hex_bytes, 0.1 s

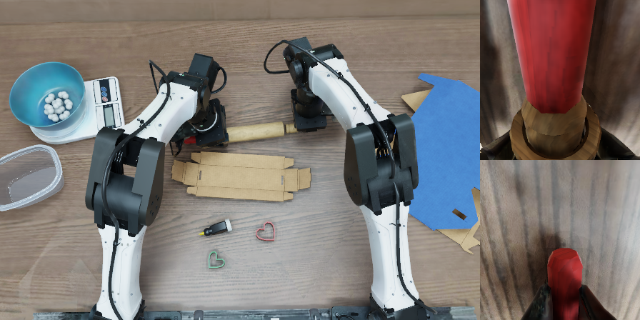R 147 878 420, 7 100 -2, 9 -2 -100, 16. L -53 885 396, 31 95 2, -13 2 99, 36. Camera 900, -1 93 36, 100 1 0

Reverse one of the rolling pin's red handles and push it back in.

7FB8058037FF7F47FFFD67FB8027FC800800800B85
